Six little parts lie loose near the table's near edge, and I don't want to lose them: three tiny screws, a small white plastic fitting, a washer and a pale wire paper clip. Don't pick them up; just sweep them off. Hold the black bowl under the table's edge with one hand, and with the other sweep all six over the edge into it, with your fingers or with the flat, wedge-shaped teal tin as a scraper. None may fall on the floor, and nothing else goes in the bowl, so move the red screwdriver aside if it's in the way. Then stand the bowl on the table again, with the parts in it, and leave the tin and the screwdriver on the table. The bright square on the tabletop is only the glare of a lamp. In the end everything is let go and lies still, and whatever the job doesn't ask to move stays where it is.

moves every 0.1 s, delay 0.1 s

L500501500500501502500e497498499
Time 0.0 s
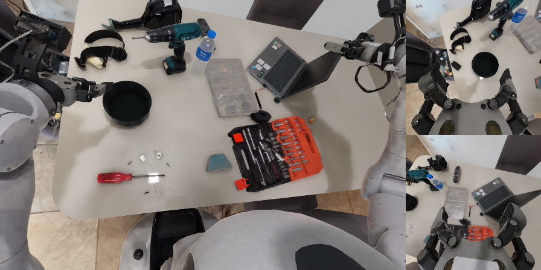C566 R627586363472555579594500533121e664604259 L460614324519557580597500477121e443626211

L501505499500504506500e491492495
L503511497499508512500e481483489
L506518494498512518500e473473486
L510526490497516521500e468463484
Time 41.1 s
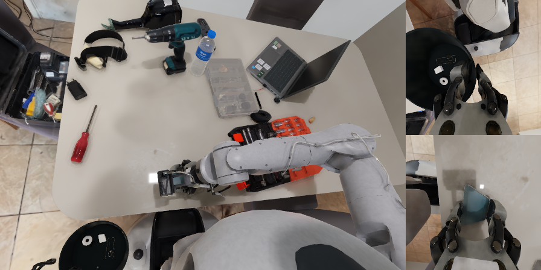C566 R524674269458590492481500598059e626600284 L473663205552585493487499401010e432531222

L499501536501498500491
L499502537502497500491
L500502538502497500491
L501502537501497500491
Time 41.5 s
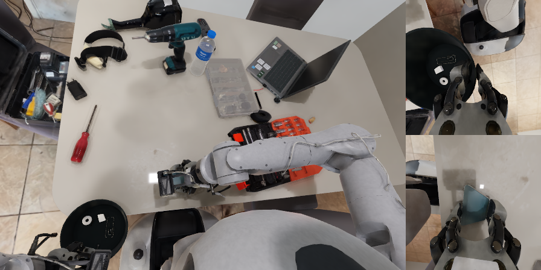C566 R524674269458590492481500598059e626600284 L471663218552585495492499400010e433530221

L501502538
L500502537501498500491
L500502538502497500491
L501502536502497499491
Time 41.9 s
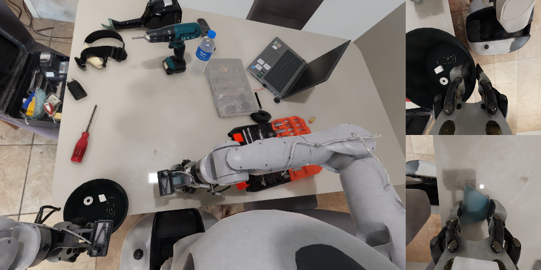C566 R524674269458590492481500598059e626600284 L471664232552585497496499400010e431532220

L501502531
L501501524501498500491
L501504518
L501505515
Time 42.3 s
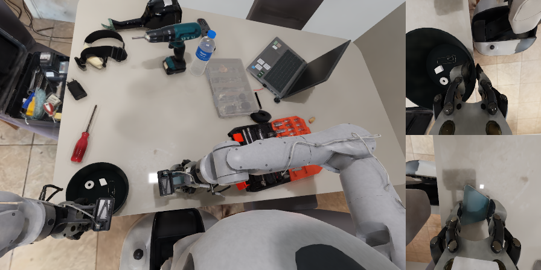C566 R524674269458590492481500598059e626600284 L471665243552585499499500400010e429536219

L501505513
L501504511500499499491
L501503507
L501504504
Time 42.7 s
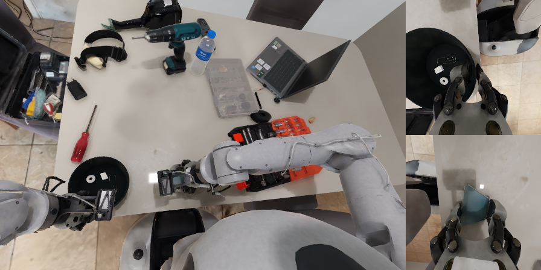C566 R524674269458590492481500598059e626600284 L470667247553585500500500400010e427539219

L501505502
L501506501
L501506501
L501506501
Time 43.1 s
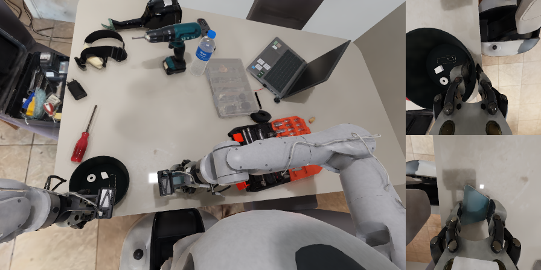C566 R524674269458590492481500598059e626600284 L470669248553585500500500400010e426542219

L501504501
L500502500
hold
hold
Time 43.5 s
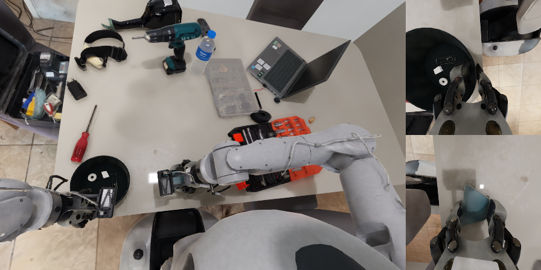C566 R524674269458590492481500598059e626600284 L471670248553585500500500400010e425543219

hold
R500500501501500500522 L499501500500500501536
R500500501501500500522 L499501500500500501536
R500500499500500500519 L501500500500500500528
R499498498 L501500500500500500509
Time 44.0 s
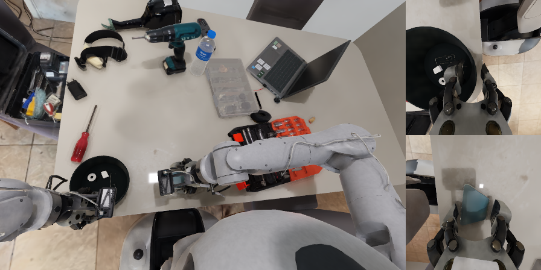C566 R524675270458591493481499598078e626600284 L470670248552585500500500400039e425543219

R499498499
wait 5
R500478500 L500478500
R500456500 L500456500
R498444502 L497446501
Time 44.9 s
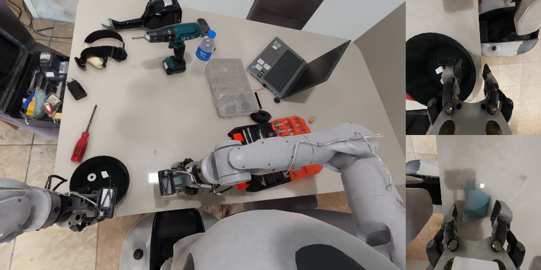C566 R524669269458591491481501598080e627598285 L471664248553585500500500400044e428538219

R499444503 L497446501
R499467503 L497469501
R498488503 L497491501
hold
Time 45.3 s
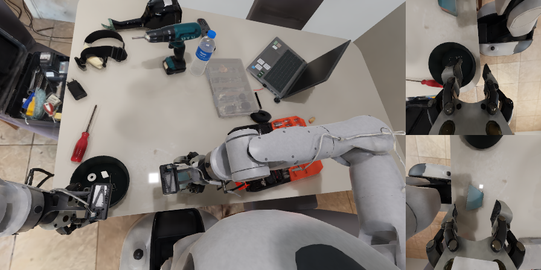C566 R524652269457590492481500598080e628591286 L471648248553585500500500400044e439522216

hold
hold
hold
hold
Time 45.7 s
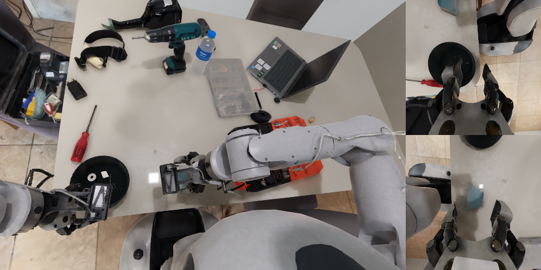C566 R524652269458590492481500598080e628591286 L471648248552585500500500400044e439522216

hold
hold
hold
hold
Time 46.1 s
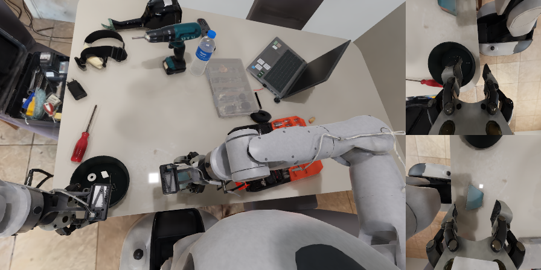C566 R524652269458590492481500598080e628591286 L471648248552585500500500400044e439522216

hold
hold
hold
hold
